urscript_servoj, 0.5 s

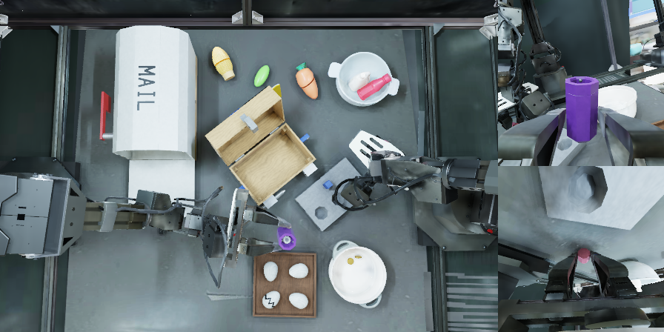R joints -15 -2 57 -27 47 -43, 121 -308 16, 28 -23 -93, 63 77 0, 23. L joints -4 31 35 6 -70 12, -62 -72 123, -19 -98 5, -96 17 -23, 30. Camera -8 0 851, 11 -1 -99, 0 -100 1
servoj([-0.2634, -0.0335, 0.9969, -0.4791, 0.8199, -0.7579]) # right
rq_move(159) # right
servoj([-0.0777, 0.5484, 0.6175, 0.0966, -1.2292, 0.2014]) # left
rq_move(129) # left

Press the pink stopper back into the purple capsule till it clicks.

servoj([-0.2612, -0.1530, 0.9580, -0.4118, 0.9510, -0.8471]) # right
rq_move(255) # right
rq_move(255) # left
